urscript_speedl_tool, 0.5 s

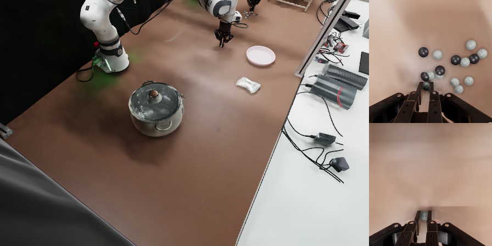R 258 840 1181, 0 100 -1, 84 0 -55, 15. L 547 839 1640, 1 100 0, -91 0 -42, 15. Camera 855, 0 84 54, 100 0 0

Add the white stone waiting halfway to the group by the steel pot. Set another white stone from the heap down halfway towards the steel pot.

speedl(in_tool([-0.157, -0.003, -0.103, 0.00, 0.00, 0.00]), a=5) # right
rq_move(255) # right
speedl(in_tool([0.092, 0.139, -0.104, 0.00, 0.00, -0.06]), a=5) # left
rq_move(255) # left
